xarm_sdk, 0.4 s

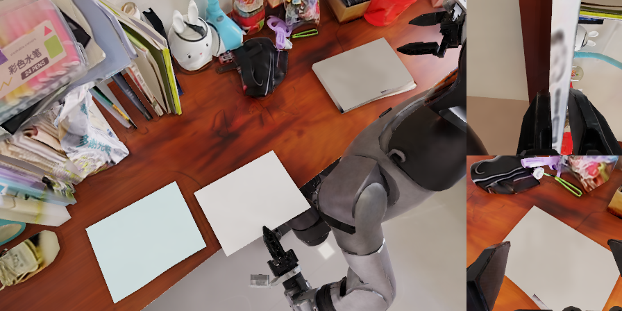R 170 -269 183, 72 34 -61, 41 -91 -2, 81. L 20 232 7, 99 -15 -8, 8 -1 100, 13. Camera 34 315 701, 25 -18 -95, -59 -81 0
right.set_servo_cartesian([169.7, -268.7, 183.4, -177.6, -52.6, 22.1])
right.set_gripper_position(850)
left.set_servo_cartesian([20.2, 232.2, 7.2, 94.4, 0.4, 81.2])
left.set_gripper_position(139)

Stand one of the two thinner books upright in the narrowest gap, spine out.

left.set_servo_cartesian([19.1, 238.2, 23.0, 93.4, -7.3, 82.0])
left.set_gripper_position(0)
